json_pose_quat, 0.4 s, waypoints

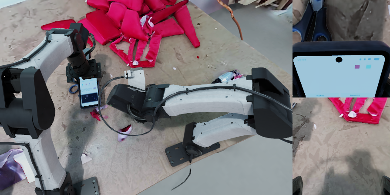R 242 -95 134, 79 -12 -60, -15 -99 0, 88. L 386 59 93, 13 -2 -99, -18 -98 0, 81. Camera -123 0 709, 48 -18 -86, -36 -93 0
{"right": {"position": [0.242, -0.095, 0.134], "rotation": [0.034, 0.893, -0.065, 0.445], "gripper": 0.088}, "left": {"position": [0.386, 0.059, 0.093], "rotation": [0.006, 0.994, -0.088, 0.066], "gripper": 0.081}}

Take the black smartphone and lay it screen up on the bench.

{"right": {"position": [0.193, -0.251, 0.109], "rotation": [0.037, 0.959, 0.013, 0.280], "gripper": 0.076}, "left": {"position": [0.416, 0.207, 0.083], "rotation": [-0.001, 0.988, -0.156, -0.009], "gripper": 0.039}}
